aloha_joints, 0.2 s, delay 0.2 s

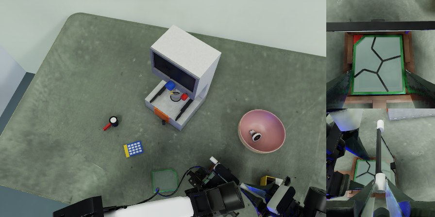R joints -6 76 33 -16 -50 -50, 281 -200 90, 37 73 -58, 86 -50 -7, 12. L joints -63 125 89 -28 -17 -27, 278 -125 24, 42 -23 -88, -51 -86 -2, 68. Camera 159 7 787, 40 10 -91, 24 -97 -1
[-1.100, 2.183, 1.548, -0.485, -0.297, -0.471, 0.77, -0.101, 1.335, 0.575, -0.277, -0.881, -0.866, 0.13]

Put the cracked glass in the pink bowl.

[-1.092, 2.189, 1.662, -0.639, -0.270, -0.484, 0.30, -0.101, 1.334, 0.575, -0.276, -0.882, -0.866, 0.07]
